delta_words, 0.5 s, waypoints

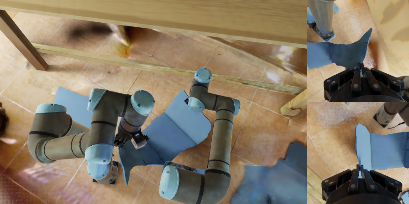R 228 1206 514, 0 100 0, -83 0 -56, 9. L -136 921 204, -34 91 -24, -77 -41 -50, 7. Camera 1471, 0 92 39, 100 0 0

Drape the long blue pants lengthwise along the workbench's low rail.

R right 147 up 52 near 29 cw 17 close 9 L left 13 down 44 away 63 tipaway 3 cw 18 tipright 6 close 7
